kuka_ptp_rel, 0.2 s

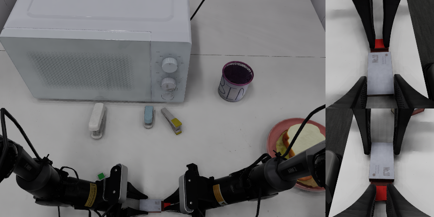R joints 29 114 -33 -72 -42 14, 195 -26 14, -2 75 -66, 100 3 0, 12. L joints -27 120 -28 66 -51 -4, 193 42 13, 2 -79 -61, -100 -2 0, 30. Camera 5 6 708, 56 -1 -83, 1 -100 2

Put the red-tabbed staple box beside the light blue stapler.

R: PTP_REL {A1 0.91, A2 0.20, A3 -0.35, A4 0.81, A5 0.25, A6 0.10}
R: GRIP(2.6)
L: GRIP(22.7)
